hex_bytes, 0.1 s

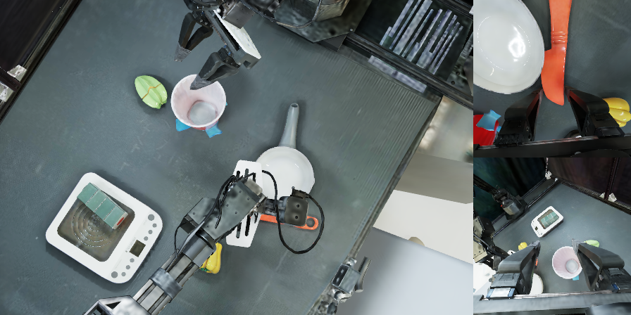R -75 903 288, -69 45 -56, -44 35 82, 56. L 7 1141 91, 1 100 2, -14 2 -99, 38. Camera 1156, 0 99 16, 100 0 0

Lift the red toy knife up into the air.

80080080080080080020F7FC80B752800800800FFF
